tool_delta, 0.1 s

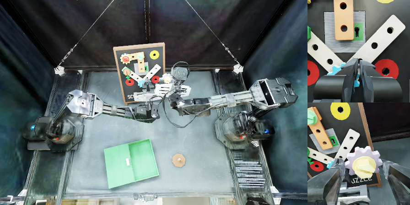R 63 683 455, -18 44 88, 96 26 7, 54. L -33 783 522, -12 10 99, 99 2 12, 0. Camera 962, 0 90 44, 100 0 0

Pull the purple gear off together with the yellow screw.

R500521466505497497459 L515503477499493492503
